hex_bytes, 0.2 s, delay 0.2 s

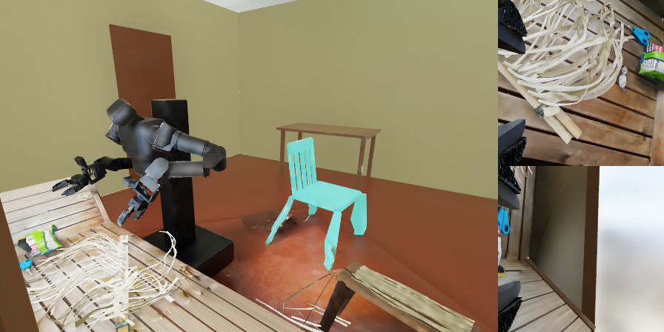R -1010 524 1259, -47 23 -85, -88 -1 48, 82. L -588 623 1126, -56 83 0, 26 18 95, 77. Camera 790, 0 28 96, 100 0 0

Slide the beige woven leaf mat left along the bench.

80080080080080080000087B8798D770F77C960138
